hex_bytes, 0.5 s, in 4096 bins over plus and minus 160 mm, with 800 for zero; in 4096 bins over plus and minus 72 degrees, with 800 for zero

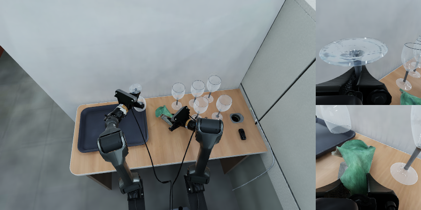R 54 1002 550, -64 49 59, 68 2 73, 29. L -133 849 626, 50 16 85, 87 -1 -50, 7. Camera 1047, -2 84 54, 100 3 0

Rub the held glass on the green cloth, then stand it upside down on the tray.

7117DA81C783759867FFF795238506B7D81A78BFFF
